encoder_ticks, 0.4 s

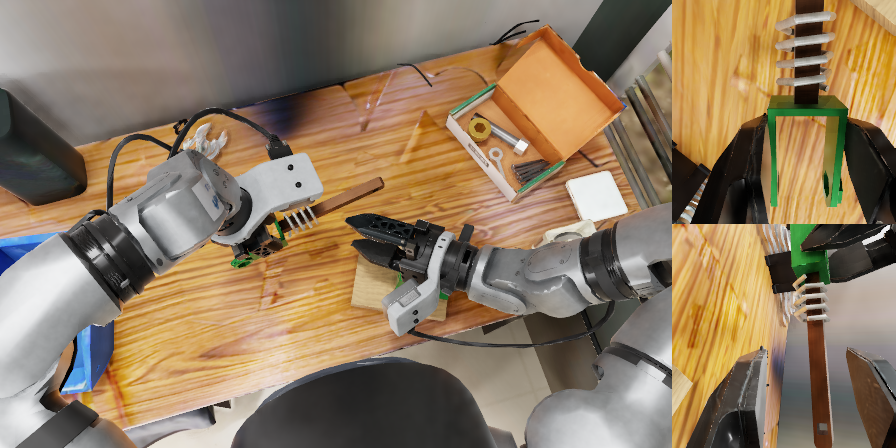R joints -84 -75 125 -34 -4 11 -42, 256 -58 107, 60 75 -27, 31 8 95, 43. L joints -112 48 -94 -2 -69 58 -36, 288 39 106, 3 -28 -96, -99 -15 1, 38. Camera 87 15 698, 30 -8 -95, -27 -96 0
1093,1192,3465,1662,2005,2169,1571,43,772,2589,973,2028,1268,2712,1635,38

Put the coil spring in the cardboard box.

1102,1228,3456,1690,1964,2199,1537,44,772,2589,973,2028,1268,2712,1635,0
